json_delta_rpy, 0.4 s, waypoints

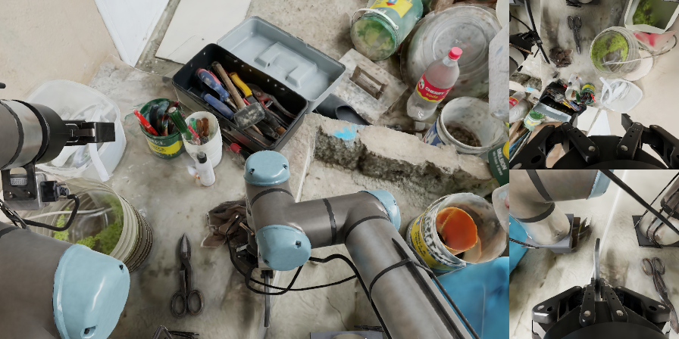R 206 -34 227, -41 -3 -91, 0 100 -3, 12. L 371 270 569, 48 0 -88, -1 100 0, 88. Camera 75 13 1112, 39 -3 -92, -3 -100 2

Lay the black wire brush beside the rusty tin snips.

{"right": {"position": {"x": -87.8, "y": 96.9, "z": -19.2}, "rotation": {"roll": 1.8, "pitch": 2.2, "yaw": 2.4}, "grip": 0.01}}
